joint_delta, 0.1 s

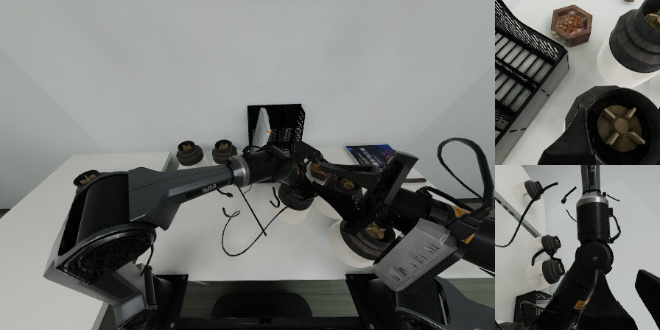R joints 58 34 -30 -39 1 -30, 144 -80 349, 55 84 -1, 32 -20 93, 36. L joints -58 105 -85 0 34 0, 276 -128 158, 32 -54 -78, -84 -54 3, 73. Camera 1 40 539, 68 3 -73, 0 -100 -3

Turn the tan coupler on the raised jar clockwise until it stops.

R499500501500499500501 L500500500500500500485
